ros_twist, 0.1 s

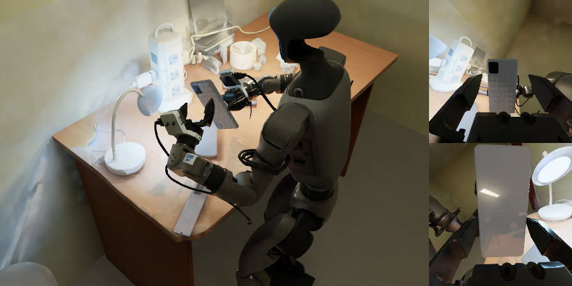R 237 10 169, 12 98 17, 89 -3 -46, 78. L 257 85 228, 25 -90 36, -88 -6 47, 81. Camera -218 807 898, 37 -63 -68, -86 -51 0

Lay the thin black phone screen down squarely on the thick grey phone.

right_twist: {linear: {x: 0.014, y: 0.084, z: 0.043}, angular: {x: 0.46, y: 0.09, z: -0.09}}
right_gripper: {position: 0.062}
left_twist: {linear: {x: 0.001, y: 0.003, z: 0.000}, angular: {x: 0.00, y: 0.00, z: 0.00}}
left_gripper: {position: 0.082}
